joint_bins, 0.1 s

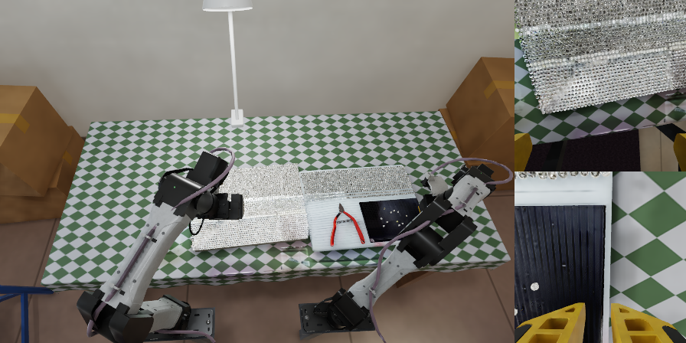R joints -52 127 108 -67 -7 -54, 292 -568 62, 15 3 -99, 5 -100 -3, 16. L joints -29 77 86 -79 0 -25, 245 98 239, 30 -15 -94, -7 -99 13, 94. Camera -103 10 981, 53 -3 -85, -4 -100 0

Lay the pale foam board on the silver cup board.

126 127 129 127 124 128 73 120 131 126 132 130 119 255
